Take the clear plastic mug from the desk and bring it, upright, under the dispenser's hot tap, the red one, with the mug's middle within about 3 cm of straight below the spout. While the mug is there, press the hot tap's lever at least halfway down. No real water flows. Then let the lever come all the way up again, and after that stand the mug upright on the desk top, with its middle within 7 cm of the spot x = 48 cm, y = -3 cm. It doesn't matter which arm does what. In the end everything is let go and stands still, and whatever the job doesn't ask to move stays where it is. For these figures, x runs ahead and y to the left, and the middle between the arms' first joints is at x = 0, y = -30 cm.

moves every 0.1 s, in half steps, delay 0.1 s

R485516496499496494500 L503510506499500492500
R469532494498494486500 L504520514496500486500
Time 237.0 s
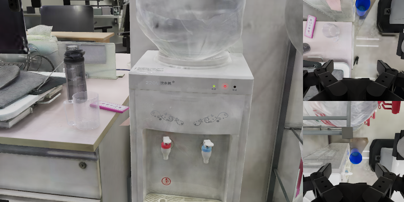C520 R580515407501600498486498401085e562427292 L432510433502600502486503401085e412428315

R450552489497490478490 L507534521493502477500
R437570484496488472490 L510548527490502469500
R435578483496486468493 L514554530489504467500
R435582481496484468493 L517558532489502465500
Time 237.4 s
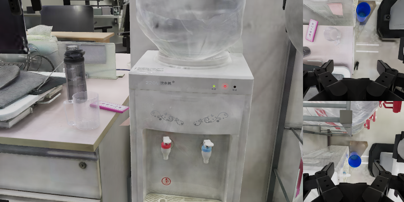C520 R573520406510599497491497400075e561427292 L432513436512599501486502401085e411426319

R437582482496484468493 L519558534489502465500
R437582484496484468500 L519558534489502465500
R456562488497488476500 L514544528493502475500
R456564490499486476493 L514544530493502475494
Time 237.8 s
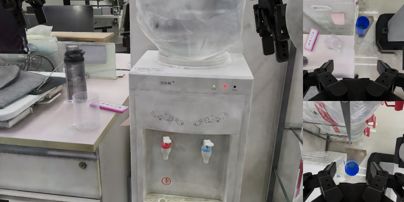C520 R563531404525597496498496400068e559426295 L433520439528596496487500401085e409423328

R452566490499484476493 L517546534494502473494
R444572490500480472500 L517552538494500469500
R436580487500476472493 L514564544493498465500
R432582487502472473493 L515574548493496463500
